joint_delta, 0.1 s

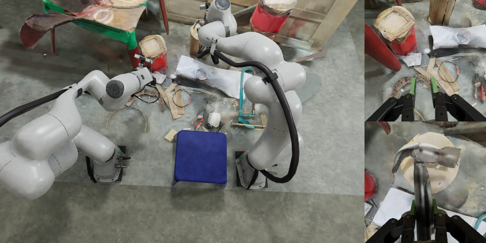R joints 30 25 -6 -94 -1 140 11, 697 -116 275, 35 11 -93, 27 -96 -1, 31. L joints -27 -46 -9 -171 19 165 -33, 359 181 327, 64 -21 -74, -31 -95 0, 30. Camera -232 3 1274, 35 0 -94, 4 -100 2

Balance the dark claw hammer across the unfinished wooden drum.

R469601512660520449449469 L500500500500500500500499
